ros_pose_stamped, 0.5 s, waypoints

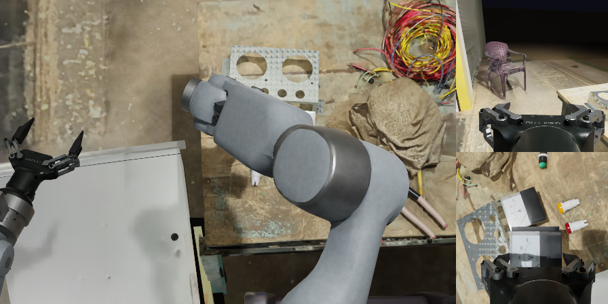R 616 -161 119, 30 -17 -94, -89 32 -34, 92. L 539 210 210, 95 -17 -26, -18 -98 1, 102. Camera 142 -161 1227, 34 3 -94, 10 -100 0
right_pose: {position: {x: 0.6164, y: -0.1613, z: 0.1191}, orientation: {x: -0.562, y: 0.808, z: -0.159, w: 0.074}}
right_gripper: {position: 0.0916}
left_pose: {position: {x: 0.5393, y: 0.2097, z: 0.2100}, orientation: {x: 0.791, y: -0.067, z: 0.605, w: 0.059}}
left_gripper: {position: 0.1018}

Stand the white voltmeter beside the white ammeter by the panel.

right_pose: {position: {x: 0.6385, y: -0.1523, z: 0.0533}, orientation: {x: -0.700, y: 0.701, z: -0.126, w: 0.043}}
right_gripper: {position: 0.0513}
